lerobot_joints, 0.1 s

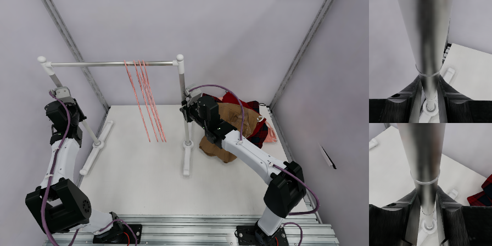R joints 36 102 91 1 1 -1, 452 23 309, 81 57 -16, 58 -81 3, 18. L joints 24 89 76 2 -1 4, 452 518 304, 89 42 -18, 42 -91 -6, 19. Camera -75 -2 861, 62 3 -78, 1 -100 -2
{"right_j1.pos": 36.3, "right_j2.pos": 102.2, "right_j3.pos": 90.8, "right_j4.pos": 1.3, "right_j5.pos": 1.1, "right_j6.pos": -1.2, "right_grip.pos": 22, "left_j1.pos": 23.5, "left_j2.pos": 88.6, "left_j3.pos": 75.8, "left_j4.pos": 2.4, "left_j5.pos": -1.5, "left_j6.pos": 3.9, "left_grip.pos": 22}

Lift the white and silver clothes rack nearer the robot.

{"right_j1.pos": 36.2, "right_j2.pos": 101.2, "right_j3.pos": 98.3, "right_j4.pos": -1.1, "right_j5.pos": 1.0, "right_j6.pos": -1.3, "right_grip.pos": 0, "left_j1.pos": 23.5, "left_j2.pos": 87.6, "left_j3.pos": 83.4, "left_j4.pos": 0.1, "left_j5.pos": -0.5, "left_j6.pos": 3.8, "left_grip.pos": 0}
